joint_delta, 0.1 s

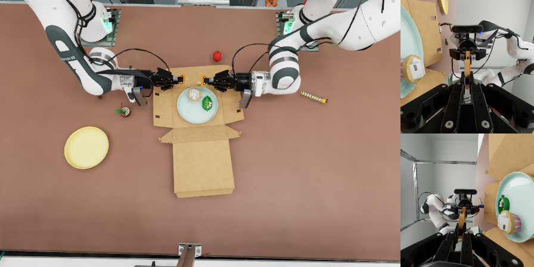R joints 14 29 14 -138 115 101 -82, 359 -61 153, 1 100 0, 0 0 -100, 10. L joints 25 47 -53 -134 -101 129 87, 360 45 152, -2 -100 -1, 0 -1 100, 10. Camera 838 29 927, -32 -1 -95, -2 100 0

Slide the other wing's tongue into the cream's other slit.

R502505500504501502497490 L495505502504499500501490
